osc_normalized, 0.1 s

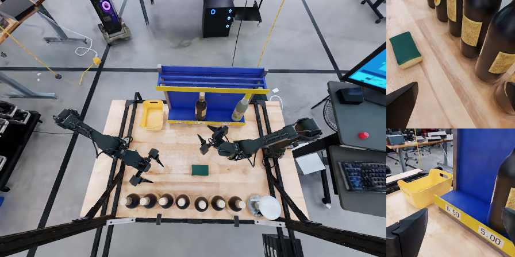R 57 -43 205, 71 67 -22, 69 -72 2, 67. L -152 186 171, -35 -66 -66, -88 47 0, 79. Camera -252 7 929, 41 1 -91, 2 -100 0

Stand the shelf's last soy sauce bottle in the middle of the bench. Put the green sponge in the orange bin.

[0.129, -0.002, 0.063, 0.035, -0.053, -0.127, -0.71, 0.040, -0.160, -0.060, 0.136, -0.054, 0.097, -0.99]
